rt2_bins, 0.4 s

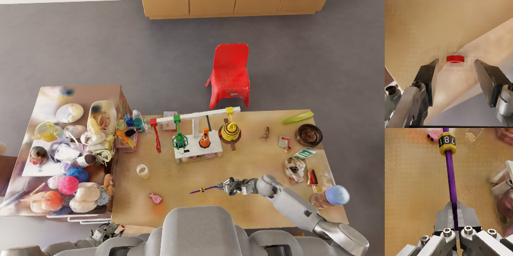R 317 -120 187, 17 74 -65, 91 14 40, 8. L 142 427 28, 39 -31 -87, -62 -78 0, 41. Camera 32 10 1451, 46 -1 -89, -4 -100 -1

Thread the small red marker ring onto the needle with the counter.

0 128 128 128 128 128 128 255 131 126 121 128 128 128 134
